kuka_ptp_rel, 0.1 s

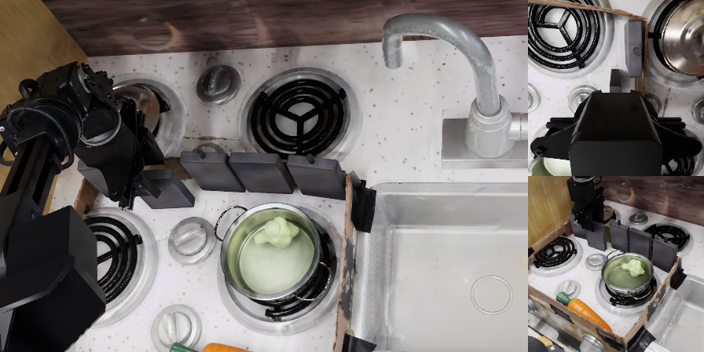R joints 22 19 13 1 58 -71, 318 128 76, 0 -1 -100, 100 4 0, 28. Camera 9 -191 705, 41 28 -87, 9 -96 -26

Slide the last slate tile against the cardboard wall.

PTP_REL {A1 -0.09, A2 0.06, A3 0.24, A4 0.23, A5 -0.43, A6 -0.20}
GRIP(26.4)
